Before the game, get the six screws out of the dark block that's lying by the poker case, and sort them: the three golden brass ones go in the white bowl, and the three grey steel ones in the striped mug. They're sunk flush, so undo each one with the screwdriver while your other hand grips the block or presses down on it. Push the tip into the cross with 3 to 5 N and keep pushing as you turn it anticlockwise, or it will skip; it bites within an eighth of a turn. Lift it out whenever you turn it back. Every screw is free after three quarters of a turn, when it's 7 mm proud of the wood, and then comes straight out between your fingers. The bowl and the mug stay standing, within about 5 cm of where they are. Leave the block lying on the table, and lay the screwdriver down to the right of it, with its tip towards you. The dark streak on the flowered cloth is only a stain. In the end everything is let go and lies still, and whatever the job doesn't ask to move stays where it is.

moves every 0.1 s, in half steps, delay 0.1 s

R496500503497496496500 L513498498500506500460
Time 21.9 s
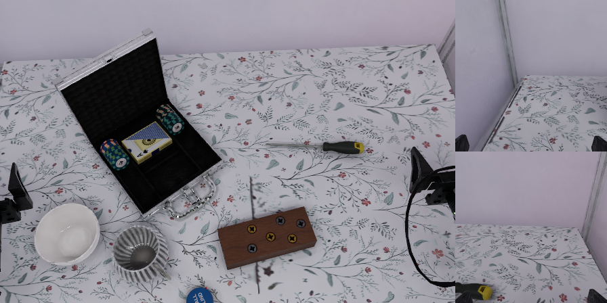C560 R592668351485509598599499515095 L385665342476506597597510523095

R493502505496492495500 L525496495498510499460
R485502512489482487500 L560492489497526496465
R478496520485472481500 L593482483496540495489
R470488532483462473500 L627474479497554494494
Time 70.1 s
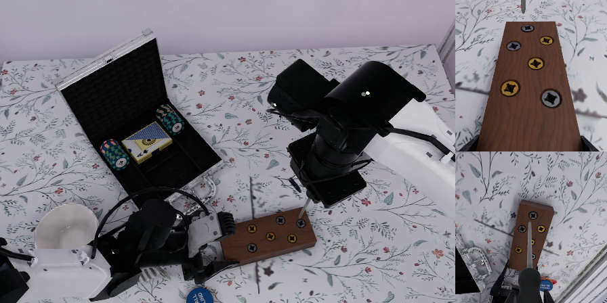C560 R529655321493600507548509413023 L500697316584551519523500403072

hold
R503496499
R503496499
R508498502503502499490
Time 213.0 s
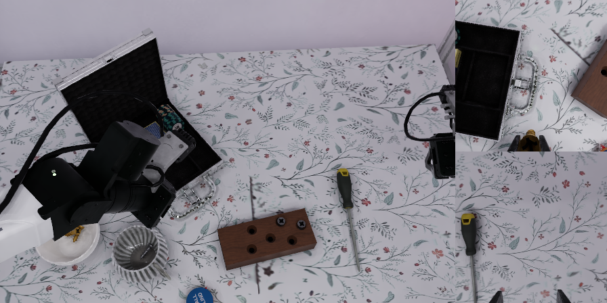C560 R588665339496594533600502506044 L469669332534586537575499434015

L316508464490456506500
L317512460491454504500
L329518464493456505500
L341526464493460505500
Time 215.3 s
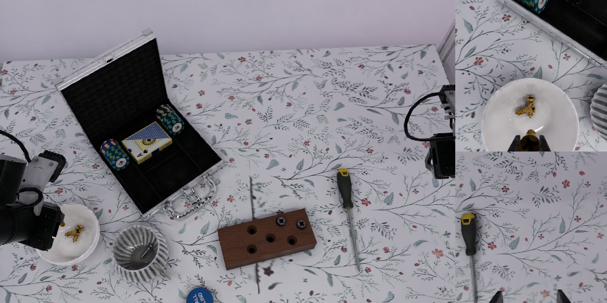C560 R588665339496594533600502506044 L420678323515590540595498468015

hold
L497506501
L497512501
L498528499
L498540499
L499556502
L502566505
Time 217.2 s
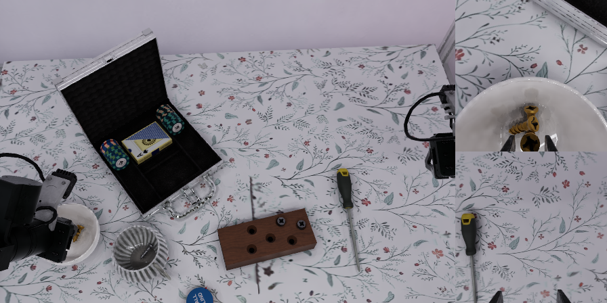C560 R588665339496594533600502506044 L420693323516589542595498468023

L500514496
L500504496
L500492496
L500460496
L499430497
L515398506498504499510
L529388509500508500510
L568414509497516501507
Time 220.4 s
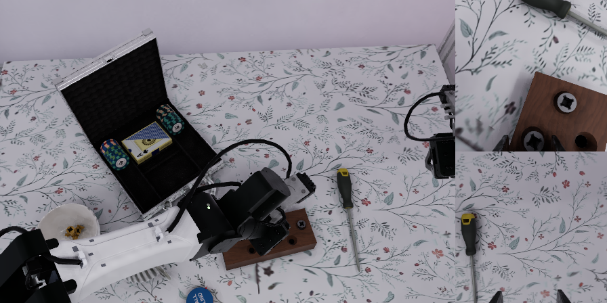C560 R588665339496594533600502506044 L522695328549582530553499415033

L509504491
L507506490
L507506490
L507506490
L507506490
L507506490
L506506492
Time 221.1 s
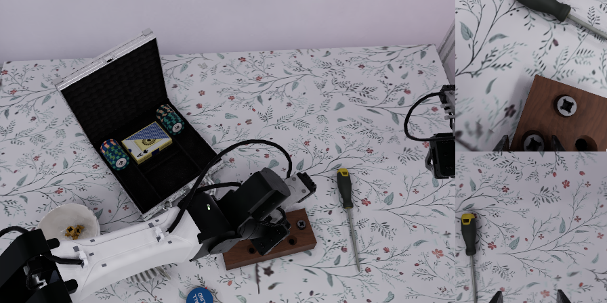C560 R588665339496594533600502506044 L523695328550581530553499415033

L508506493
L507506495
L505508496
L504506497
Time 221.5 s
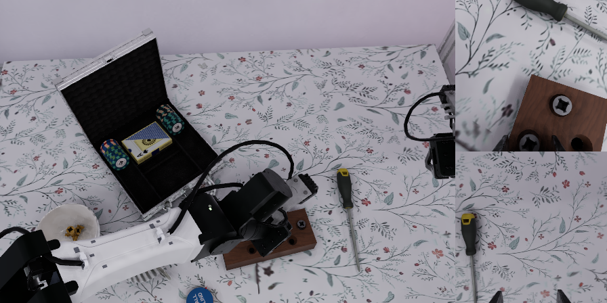C560 R588665339496594533600502506044 L523695327550581530553499415033

L504506497
L504506497
L504506497
L504506497
L504506497
L503504499
hold
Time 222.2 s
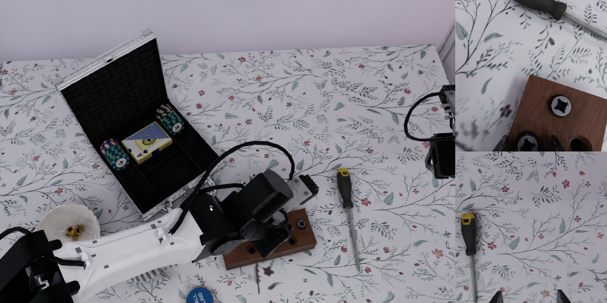C560 R588665339496594533600502506044 L524695327550582530552499415033

hold
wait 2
L500502500498500499495
L500502500500500500495
L500502500500500500495
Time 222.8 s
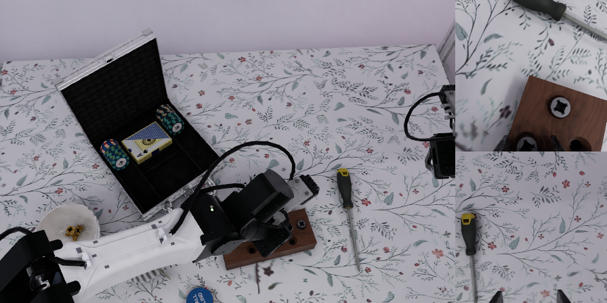C560 R588665339496594533600502506044 L524695327550582530552499415030

L500502500500500500495
L500502500498500499495
L500502500498500499495
L501502498498500499495
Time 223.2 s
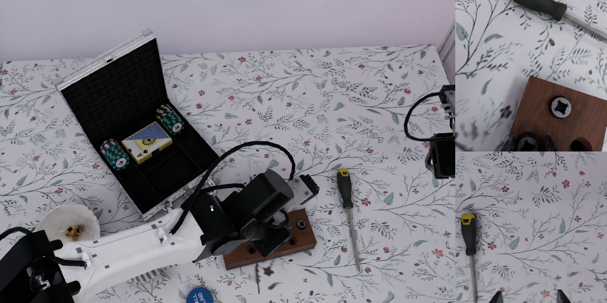C560 R588665339496594533600502506044 L524695327550582530553499415023

L501502498498500499495
L501502498498502499495
L501502498498502499495
L501502498498502499495
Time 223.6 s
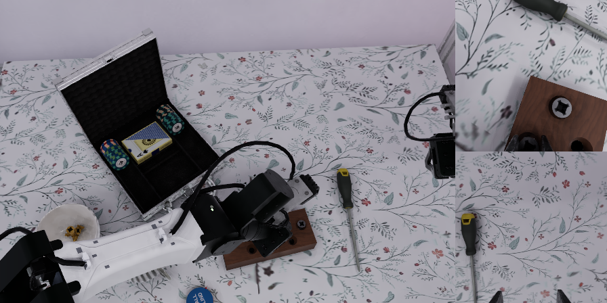C560 R588665339496594533600502506044 L524695327549581530553500415017

L501502498498502499495
L502502496498502499495
L502502496498502499495
L502502496498502499509
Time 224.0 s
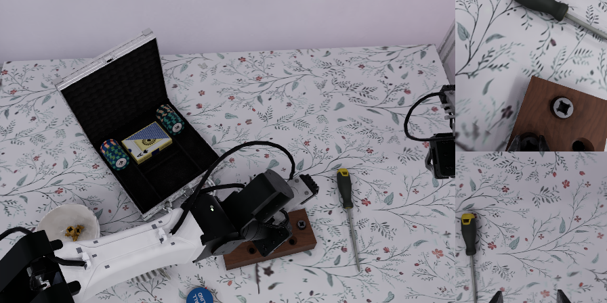C560 R588665339496594533600502506044 L524695327549581531553500415014

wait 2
L512470504503502490500
L520438508507502483500
L522424509508502480500
L522410509511502479500
L522390509513502475500
L522370509515502472500
L522346509517502468500
L522324509519502465500
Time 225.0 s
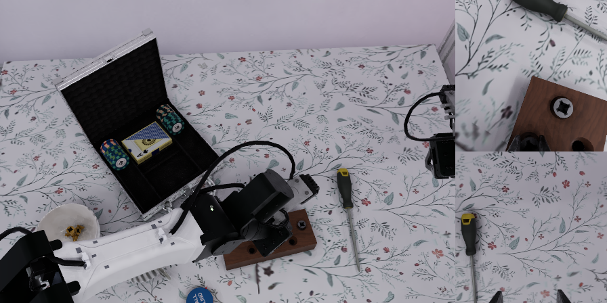C560 R588665339496594532600502506044 L524694327550581530553499415015

L519334510519500467500
L515360510518500471500
L503440506508498489500
L492512498498498504500
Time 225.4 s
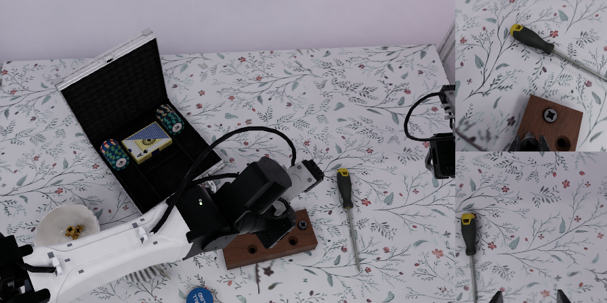C560 R588665339496594532600502506044 L526680328557575533552499414015

L492518498497498505500
L492516498
L492512498
L493502501
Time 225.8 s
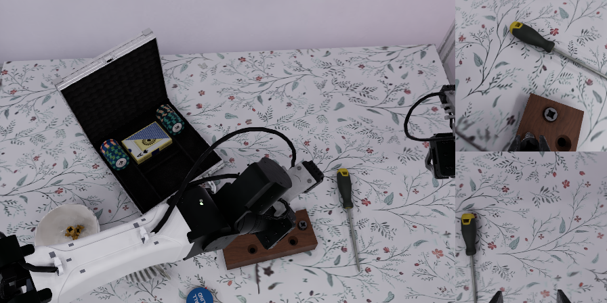C560 R588665339496594532600502506044 L526682327556576533552499414015

L496498500
L495498502
L495498502
L496498500
L495498502
L496498500
L496498500
L496498500
L495498502
L482488500499498502500
L471480499497498505500
L434460497494494511500
L399436494490490515500
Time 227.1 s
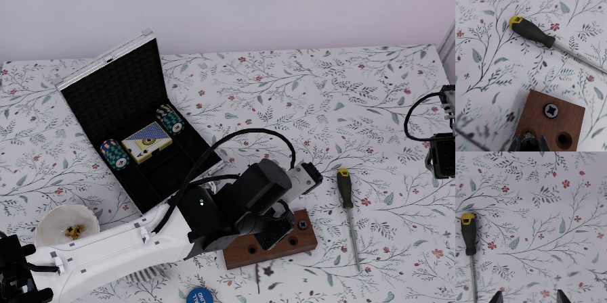C560 R588665339496594532600502506044 L524683327554578532552498414015

L358412491489484517500
L328392495490480515500
L309406490488476519500
L304432478482476525500
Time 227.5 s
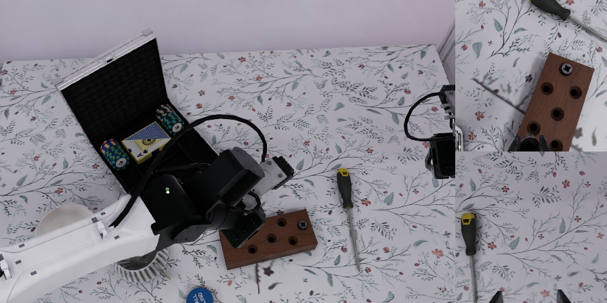C560 R588665339496594532600502506044 L507675325546584530557498418015

L304468460474476532500
L304492447466478539500
L313508440462478541500
L321512437463480539500
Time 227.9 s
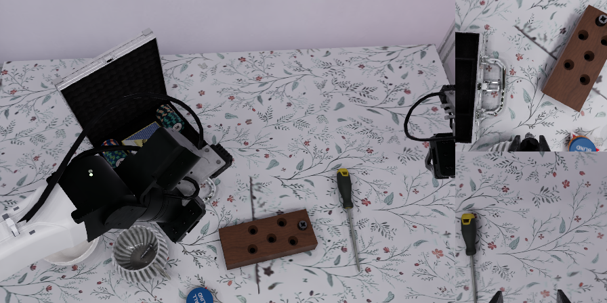C560 R588665339496594532600502506044 L481669323532592525566498425015

L356522442469484533500
L385530448475488525500
L425528463484494517500
L452524475493496510500
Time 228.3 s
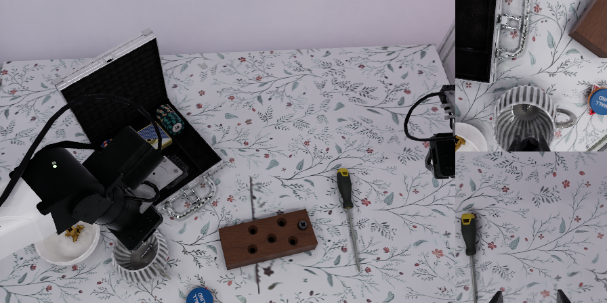C560 R588665339496594532600502506044 L462673316516598513572498431015

L470506484
L478494491
L482488495
L483486498
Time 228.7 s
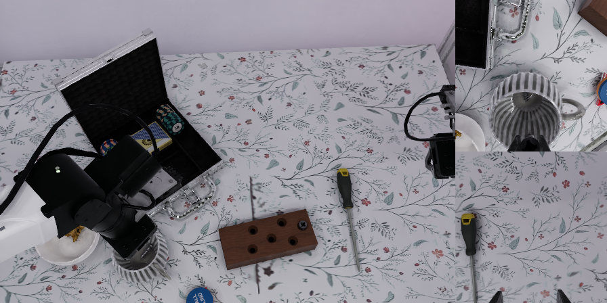C560 R588665339496594532600502506044 L459677314512599509573498431015

L481486497
L481488497
L481488497
L481488497
L481486497
L481486497
L485488499
L487492500
L487496500
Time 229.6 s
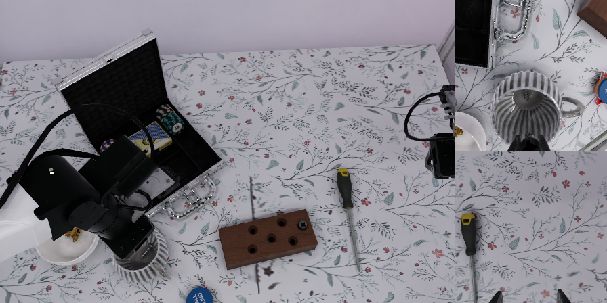C560 R588665339496594532600502506044 L459676314513599510573498432015

L487496500
L487496500
L487496500
L487496500
L488494498
L491494500
L496496500
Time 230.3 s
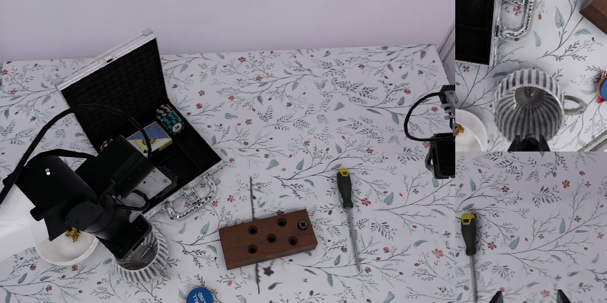C560 R588665339496594532600502506044 L458675314513599511573498432015

L496500500
L496502500
L496502500
L496502500
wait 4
L498506499
L498514499
L500532500
L502546505
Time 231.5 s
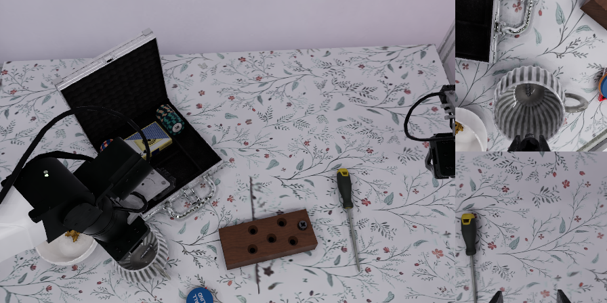C560 R588665339496594532600502506045 L457677313512599510573498432015

L504562509
L507572513
L510572515
L512570515
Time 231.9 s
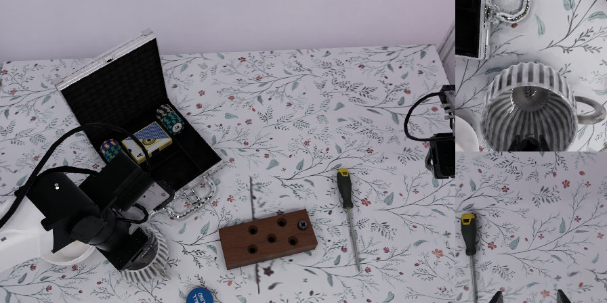C560 R588665339496594532600502506045 L455686312511599509573498432015

L513558518
L514550516
L510536515
L510526512
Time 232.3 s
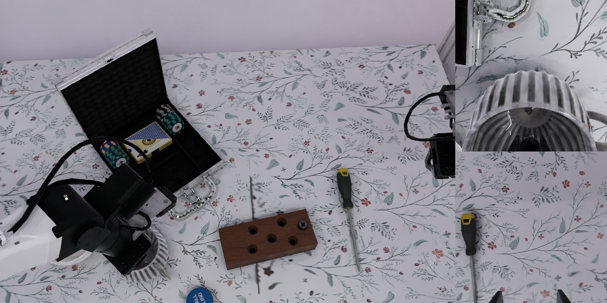C560 R588665339496594532600502506045 L455692312513599511573498432015

L507520508499498502514
L504520505496498503508
L503520504
L503520504
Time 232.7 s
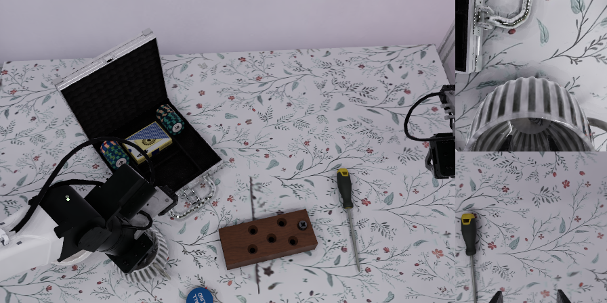C560 R588665339496594532600502506045 L456693313514598512573498432025

L503518504
L504518502
L504518502
L504506502
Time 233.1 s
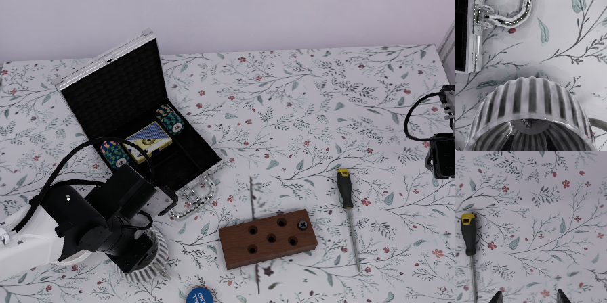C560 R588665339496594532600502506045 L456693313514598512573498432023

L504494502
L504464502
L504434505
L525408513502502496510
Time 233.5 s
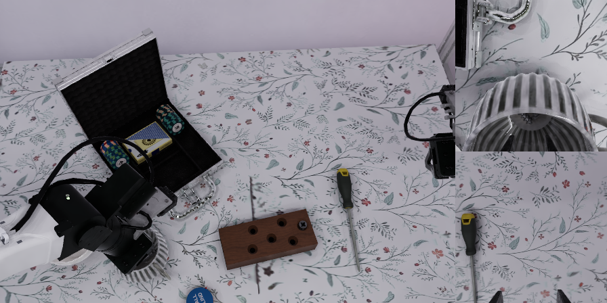C560 R588665339496594532600502506045 L456691313513599511573498432023

L538398513505504494510
L577414518512508486507
L610432522517514480500
L650458529523520474500
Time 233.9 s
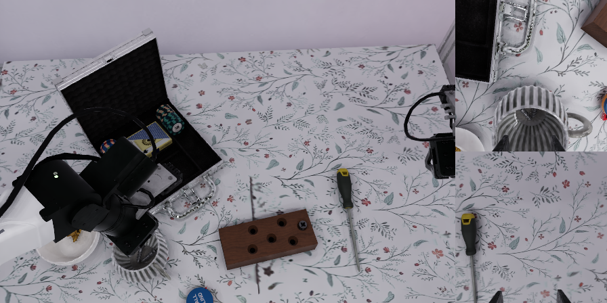C560 R588665339496594532600502506045 L462677318518597516572498431032

L676482539527522469500
L694502543526520468500
L704506542526520468500
L711510532523520469500
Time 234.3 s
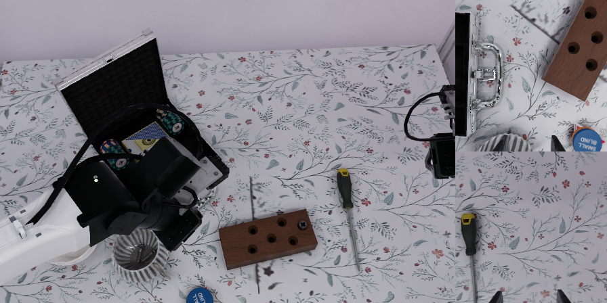C560 R588665339496594532600502506045 L485674321531592523563498422033

L712514521519520472500
L704524512515518476500
L694532505511516479500
L659540502509512482500
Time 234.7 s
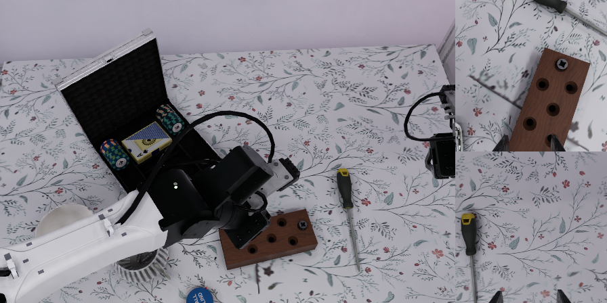C560 R588665339496594532600502506045 L515678324544586526553499415033

L627548499507510486500
L580558499505506491500
L553560503503502490500
L536560501502500492500
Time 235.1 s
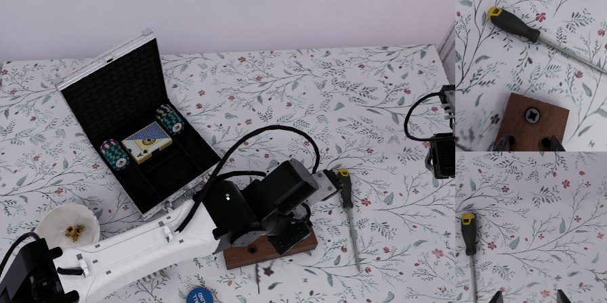C560 R588665339496594532600502506045 L530686324548584525548499412033

L530564500502500492500
L524572497
L522576496
L522564496
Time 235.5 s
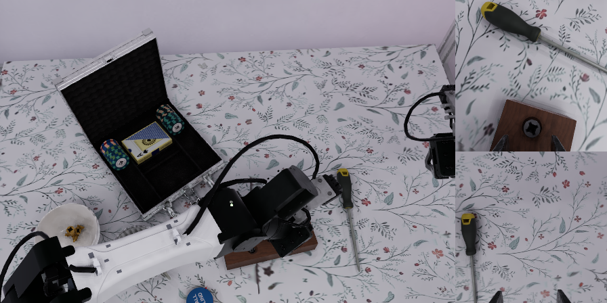C560 R588665339496594532600502506045 L532691324550583526548499412033

L522550496
L522522498
L517506498
L515506497
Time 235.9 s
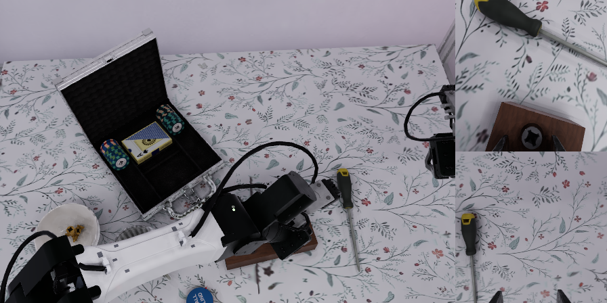C560 R588665339496594532600502506045 L532695325550582527548499412033

L516506495
L517506493
L517508493
L516506495
L515506497
L515506497
L515506497
L515506497
L514508496
L510510494
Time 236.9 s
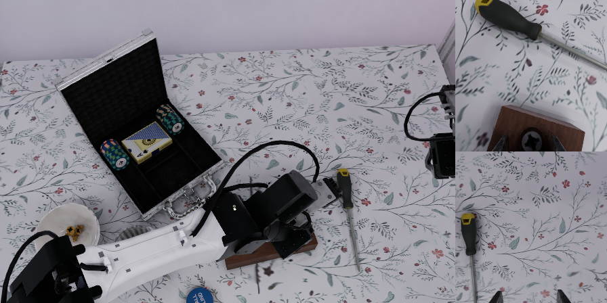C560 R588665339496594532600502506045 L533695325551582527548499412033

L505506494
L505506496
L505506496
L505506496
L505506496
L505506496
L505506496
L505506496
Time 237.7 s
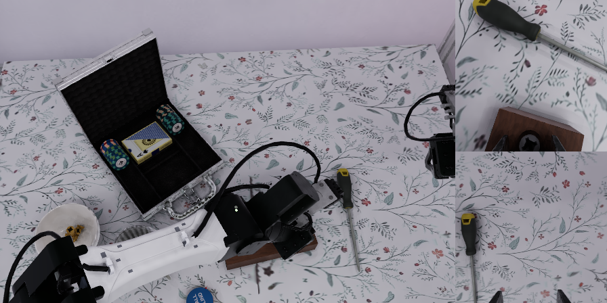C560 R588665339496594532600502506045 L534695325551582527548499412033

L502504496
L501506498
L501504498
L501506498
L501504498
L501506498500500500495
L501504498500500500495
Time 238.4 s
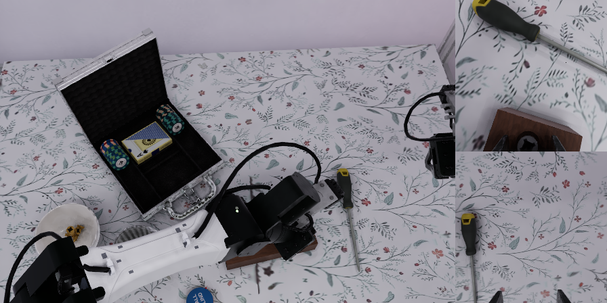C560 R588665339496594532600502506045 L534695325551582527549499413032

L501504498500500500495
L499506497500502500495
L499506497500502500495
L499506497500502500495
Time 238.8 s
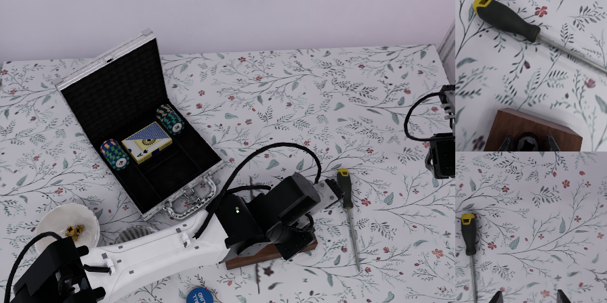C560 R588665339496594532600502506045 L534695325551581528549499413025

L499506497500502500495
L499506497499502502495
L499506497499502502495
L498504499499502502495
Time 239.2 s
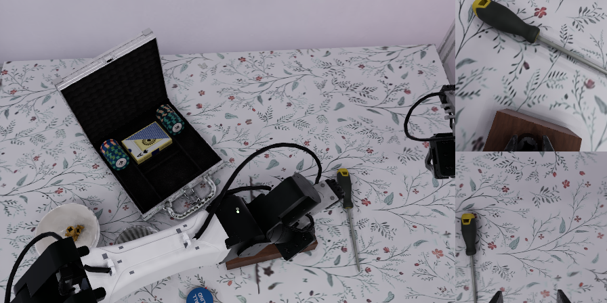C560 R588665339496594532600502506045 L534695325551581528549499413018

L497504496499502502495
L497504496497502501495
L500504496497502501495
L497506496497502501495
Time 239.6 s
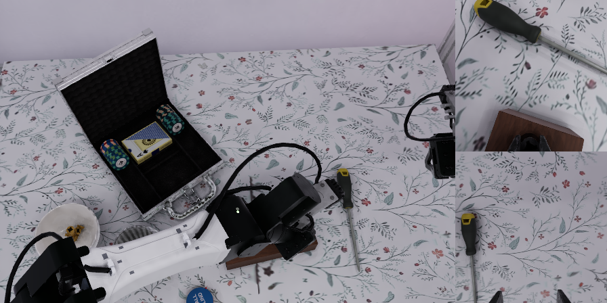C560 R588665339496594532600502506045 L534695325551581528549499413015

L499504497497502501509
L500504496
L498506495
L508472502502502492500
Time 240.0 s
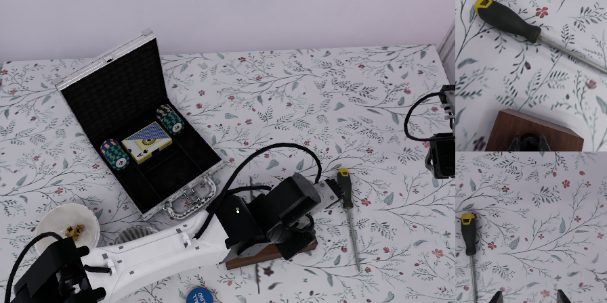C560 R588665339496594532600502506045 L534695325551581528549499413015

L520438506507502486500
L519424508508502484500
L519408508510502481500
L520390508511502479500
L521370507513502475500
L521346507515502472500
L521322507518502466500
L519318508518502466500
L520324508518502466500
L511390506511502479500
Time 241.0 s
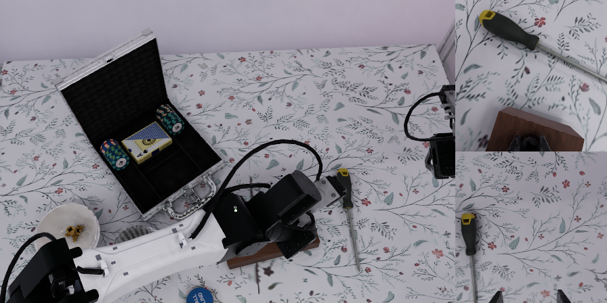C560 R588665339496594532600502506045 L535690325553580529549499413015

L502458501502502492500
L500466500501502494500
L502464501504502493500
L502464501504502493500
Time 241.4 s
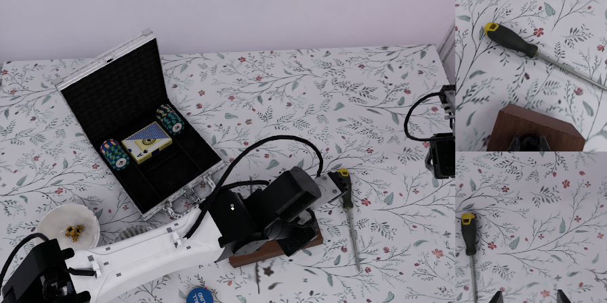C560 R588665339496594532600502506045 L535687325555578530549499413015

L502464501504502493500
L502464501504502493500
L502464501504502493500
L501464503504502493500
L501464503504502493500
L501464503504500493500
L501462503504500493500
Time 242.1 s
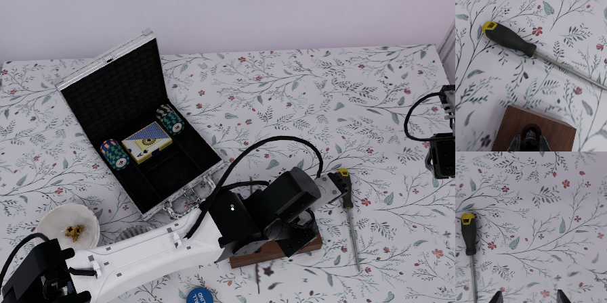C560 R588665339496594532600502506045 L535687325555578529548499412015

L499464502503500495500
L499464502
L497466501
L486458501501500498500
L474450502500498500500
L438432501497494505500
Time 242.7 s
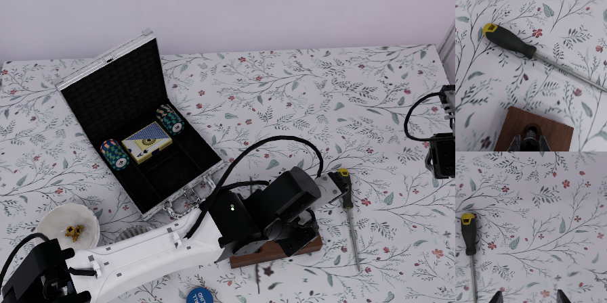C560 R588665339496594532600502506045 L535687325555578529548499412015

L404418502494492511500
L364410501491488513500
L337410509490482515500
L316430510488478519500
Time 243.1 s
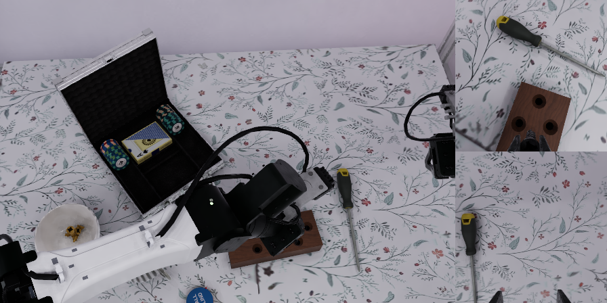C560 R588665339496594532600502506045 L524678323552581529551498414015

L313448503484478521500
L313472485479478527500
L313488474474478532500
L311498459470478536500
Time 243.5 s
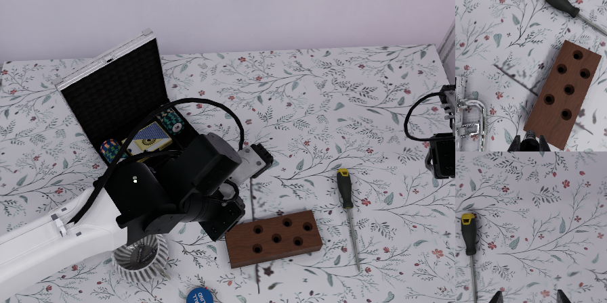C560 R588665339496594532600502506045 L498668325542586530560498420015

L309504447463478539500
L318512442463478539500
L326520440464480538500
L362534445467484532500
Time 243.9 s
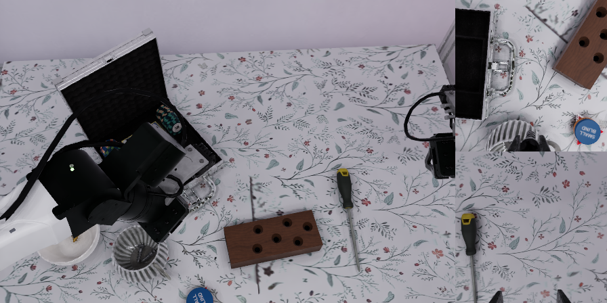C560 R588665339496594532600502506045 L474668321526594523569498427015

L389540453473488526500
L429538467481494519500
L454532476486498513500
L469516481492498507500
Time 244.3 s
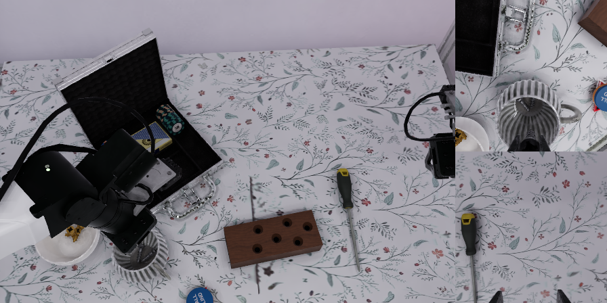C560 R588665339496594532600502506045 L460673316515598514573498432015

L475506487495498506500
L478502491495498504500
L481498492
L481498492
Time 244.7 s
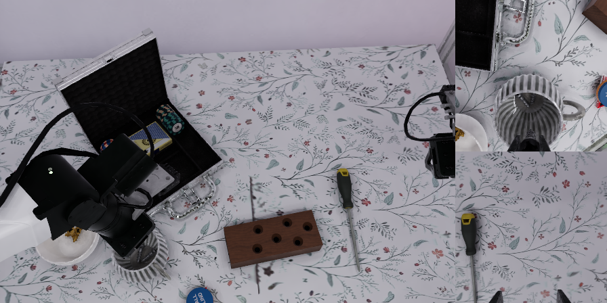C560 R588665339496594532600502506045 L459675315514598512573498432015

L481498492
L481498492
L480498494
L481498492
L483498493
L487500491
L487502491
